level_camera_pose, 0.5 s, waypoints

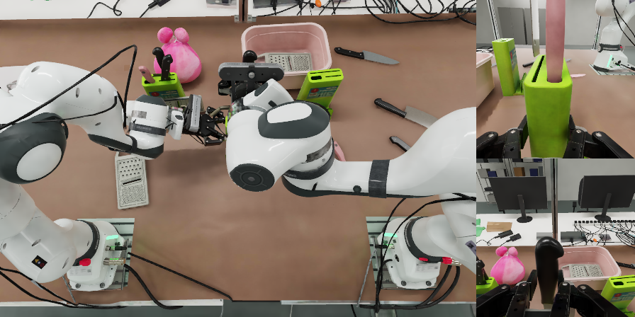R 18 592 424, -1 46 89, 100 2 0, 29. L -32 900 407, 94 34 -2, -2 0 -100, 49. Camera 1035, -1 95 32, 100 1 0
R505648356499546589600502500029 L492725352594534498498500400049

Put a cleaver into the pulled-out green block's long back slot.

R499645355500545589600504498000 L492725352594534498498500400009
